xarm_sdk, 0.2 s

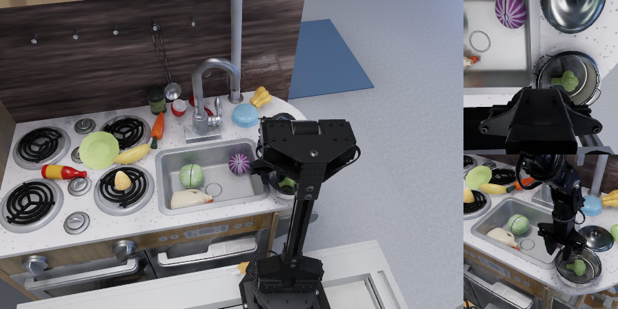R 251 -47 56, -1 -4 -100, 1 -100 4, 24. Camera -181 122 711, 61 -11 -79, -18 -98 0
arm.set_servo_cartesian([251.3, -46.9, 56.2, 178.0, 0.8, 0.8])
arm.set_gripper_position(402)

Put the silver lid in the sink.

arm.set_servo_cartesian([253.1, -45.6, 59.6, 178.1, -0.9, 0.7])
arm.set_gripper_position(400)
